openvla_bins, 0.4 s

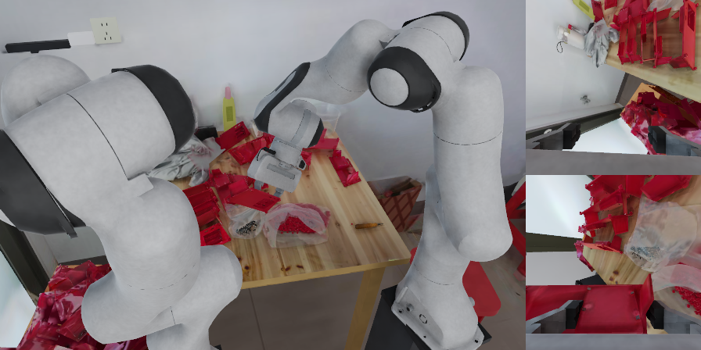R 9 61 1105, -39 92 2, 58 23 78, 68. L -377 73 943, -38 24 89, 44 90 -5, 78. Camera 887, 0 -79 -62

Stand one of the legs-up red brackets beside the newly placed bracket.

98 152 109 112 153 79 203 128 128 128 128 128 128 255
